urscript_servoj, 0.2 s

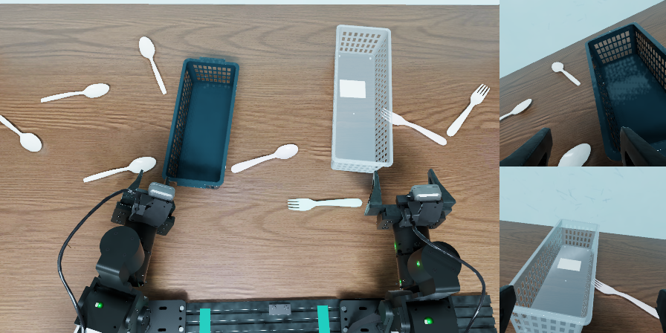R joints 4 2 1 -4 5 -6, 243 -250 185, 100 -2 -8, -1 -99 11, 92. L joints -18 16 3 -2 -10 19, 247 207 154, 96 -10 -24, -19 -91 -37, 46. Camera 14 26 909, 33 0 -95, 0 -100 0
servoj([0.0739, 0.0309, 0.0215, -0.0720, 0.0868, -0.1064]) # right
rq_move(0) # right
servoj([-0.3132, 0.2825, 0.0504, -0.0324, -0.1801, 0.3338]) # left
rq_move(129) # left

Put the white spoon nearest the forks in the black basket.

servoj([-0.6145, 0.8834, 0.3795, -0.0997, -0.4749, 0.2658]) # left
rq_move(148) # left
